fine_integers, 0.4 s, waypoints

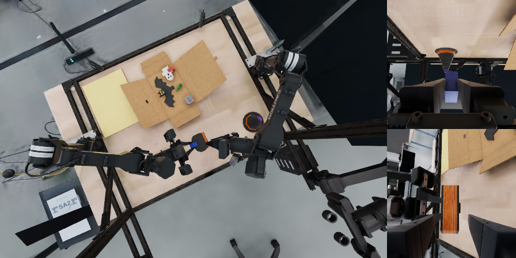R -223 -61 204, 47 76 -44, 1 -51 -86, 42. L -204 16 166, -1 -86 -51, 100 0 -1, 18. Camera -201 4 871, 8 -3 -100, -43 -90 -1
-22316,-6055,20353,-20522,2815,-5256,4164,-20366,1642,16569,15909,15920,-9188,1752

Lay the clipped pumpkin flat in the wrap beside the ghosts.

-22698,-6665,20790,-20501,2869,-5262,4230,-20356,1640,16572,15904,15920,-9184,0
